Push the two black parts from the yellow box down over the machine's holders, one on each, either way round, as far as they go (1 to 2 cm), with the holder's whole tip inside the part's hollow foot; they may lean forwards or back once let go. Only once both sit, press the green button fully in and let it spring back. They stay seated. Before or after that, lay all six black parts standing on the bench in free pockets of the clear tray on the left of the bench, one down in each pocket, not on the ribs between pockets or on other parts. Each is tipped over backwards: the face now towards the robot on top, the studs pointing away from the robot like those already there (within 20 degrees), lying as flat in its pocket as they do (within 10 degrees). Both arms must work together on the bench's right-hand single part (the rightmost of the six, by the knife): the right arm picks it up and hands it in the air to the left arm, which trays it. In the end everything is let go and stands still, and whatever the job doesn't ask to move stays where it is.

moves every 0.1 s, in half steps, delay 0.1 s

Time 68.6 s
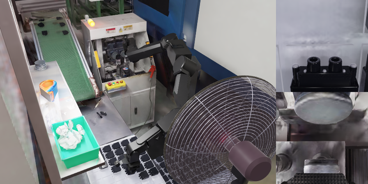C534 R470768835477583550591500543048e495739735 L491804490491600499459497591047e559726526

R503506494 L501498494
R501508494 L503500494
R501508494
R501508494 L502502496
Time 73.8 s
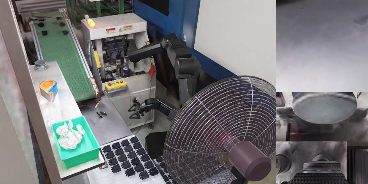C534 R469773836477584549590500543048e496741737 L485779592412547490489500599074e579759546

R504502500
R504502500
R504504500
R504504500
R504502500
hold
hold
hold
hold
R502500502
hold
R504500502
R504500502
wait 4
R500500504
R498500504
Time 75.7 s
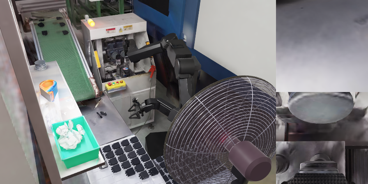C534 R470773837477584549591500542048e497741737 L485779592412547490489500599074e579759546

R497500506
R491502505
R489504505
R489506505
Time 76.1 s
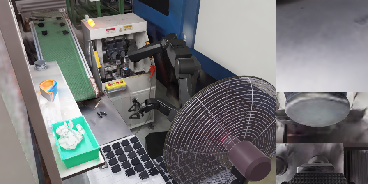C534 R470773838477584549591500542048e497741738 L485779592412547490489500599074e579759546

R492510501496498498490
R494514499494498497490
R494518499494498497490
R494520499493498495490
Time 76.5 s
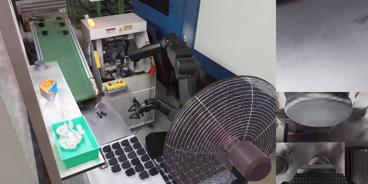C534 R470774838478585547591500542048e498740740 L485779592412547490489500599074e579759546

R494518499493498495490
R494512499494498497490
R496504498
R496496498
